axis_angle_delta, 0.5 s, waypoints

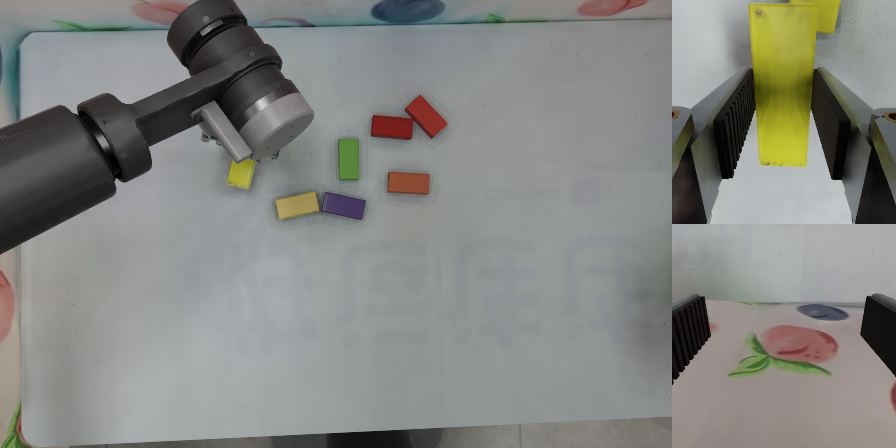R 468 -395 329, 3 -3 -100, 100 1 3, 75. L 554 182 58, -4 7 -100, -27 -96 -5, 30. Camera 411 87 737, 5 -3 -100, -4 -100 3

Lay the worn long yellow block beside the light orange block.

right position: 0.0 0.0 0.0; rotation: 0.42 0.38 0.83 0.1
left position: -2.7 -1.6 -1.6; rotation: 0.03 0.02 1.00 13.6; gripper: 2.6
